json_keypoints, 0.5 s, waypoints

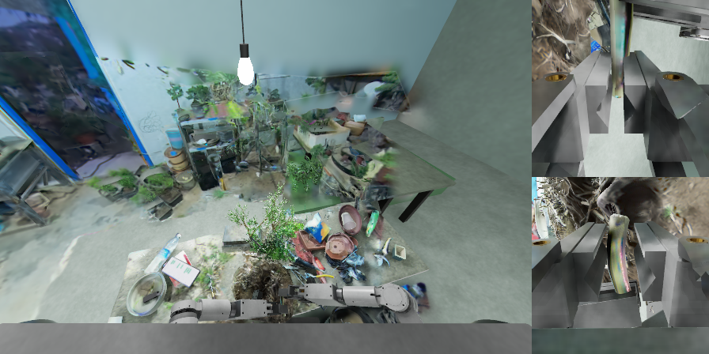R 299 -73 206, 19 72 -66, -4 -67 -74, 18. L 253 -58 197, 13 -74 -66, -4 -67 74, 6. Base. Camera 105 0 962, 73 0 -68, 0 -100 0
{"right": {"points": [276.2, -160.3, 285.3, 299.8, -60.7, 219.8, 298.2, -86.1, 191.7]}, "left": {"points": [237.5, 31.2, 275.9, 252.3, -66.5, 206.6, 253.5, -48.9, 187.0]}, "base": [0.0, 0.0, 0.000]}

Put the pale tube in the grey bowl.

{"right": {"points": [274.5, -187.9, 311.0, 298.7, -80.5, 254.3, 296.1, -121.7, 208.6]}, "left": {"points": [236.0, 30.5, 275.5, 250.5, -65.5, 204.2, 251.4, -51.3, 188.5]}}
